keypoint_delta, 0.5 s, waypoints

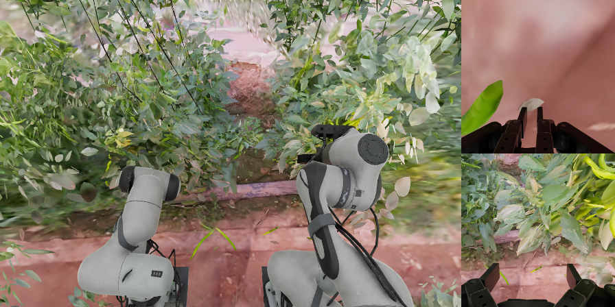R 301 781 474, -3 89 45, 100 4 -2, 88. L -525 1492 310, -39 89 -23, 53 1 -85, 17. Camera 1509, 2 84 54, 100 -2 0

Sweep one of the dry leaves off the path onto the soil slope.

L527505514488493497492493489
